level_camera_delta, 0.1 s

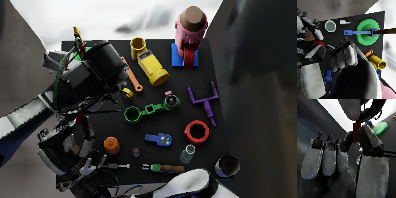R -172 742 248, 33 18 93, 90 23 -36, 14, tips 43 86 59, 44 47 64, 24 70 -1, 38 69 -17, 50 68 -32. L -158 721 266, -40 69 -60, 11 69 72, 4, tips 23 -81 71, 22 -50 73, 20 -72 15, 37 -71 4, 53 -69 -8. Camera 854, 0 93 37, 100 0 0

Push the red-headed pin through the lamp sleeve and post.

R500501500500500500486t500500500i500500500 L500500500500500500519t500497501i500503501
